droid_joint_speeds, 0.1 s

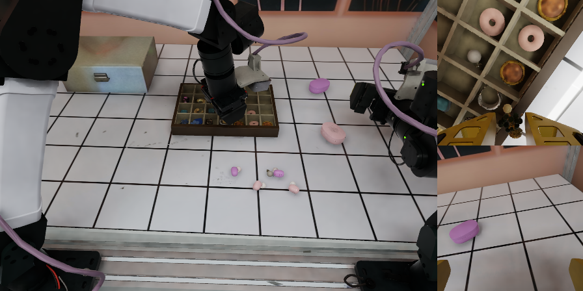R joints -5 90 12 65 2 7, 362 -337 101, 97 -11 -23, -13 -98 -11, 93. L joints -43 119 93 -50 0 16, 335 0 60, 18 -16 -97, -85 -52 -7, 17. Camera -151 4 468, 69 3 -72, 3 -100 -1

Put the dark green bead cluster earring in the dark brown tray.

[0.00, 0.00, 0.00, 0.00, 0.00, 0.00, 0.00, 0.13, -0.02, -0.12, 0.34, -0.06, -0.47, 0.83]
